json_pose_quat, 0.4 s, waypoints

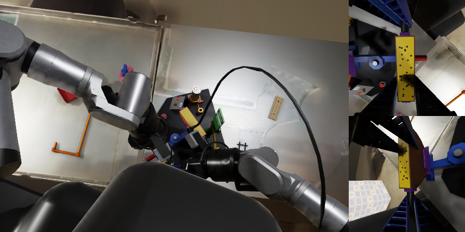R 177 26 140, -23 77 -60, 58 -39 -72, 13. L 231 104 142, -16 -20 -97, -82 57 2, 30. Camera 140 -1 973, 23 9 -97, 35 -94 0
{"right": {"position": [0.177, 0.026, 0.140], "rotation": [0.447, -0.832, -0.327, -0.040], "gripper": 0.013}, "left": {"position": [0.231, 0.104, 0.142], "rotation": [0.119, 0.462, -0.877, 0.053], "gripper": 0.030}}

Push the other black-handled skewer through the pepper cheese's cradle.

{"right": {"rotation": [0.445, -0.833, -0.325, -0.046], "gripper": 0.026}, "left": {"gripper": 0.000}}
